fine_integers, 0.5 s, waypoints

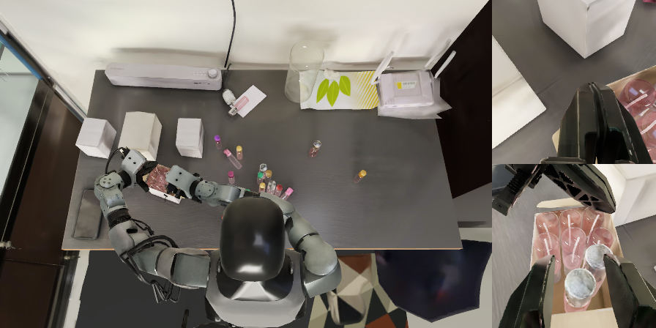R 255 258 110, 34 81 -48, 92 -38 0, 32. L 310 318 93, 63 -55 -56, -67 -75 -2, 0. Camera -31 16 1053, 35 2 -94, 4 -100 -1
25495,25811,10961,-19126,-12763,-11399,3167,31025,31846,9270,23497,-9062,12636,0

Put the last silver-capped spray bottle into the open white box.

25563,24586,12667,-19214,-12663,-11415,3079,30649,31725,8472,23603,-8961,12282,44
